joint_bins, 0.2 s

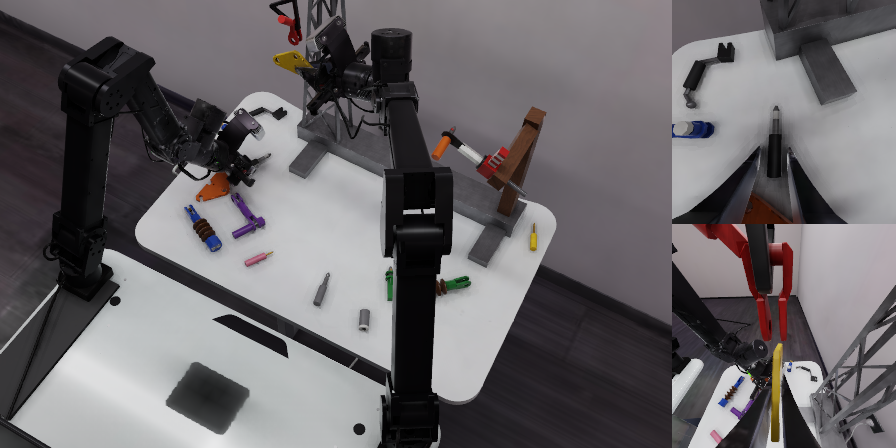R joints 32 121 104 -10 -51 -22, 417 106 316, 7 96 -28, 100 -7 -1, 6. L joints -5 113 39 26 10 12, 393 236 14, 59 -23 -77, -36 -93 0, 30. Camera -399 -397 1233, 51 27 -82, 48 -88 0

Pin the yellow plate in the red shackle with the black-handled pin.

128 128 128 128 128 128 0 128 128 128 128 129 129 76
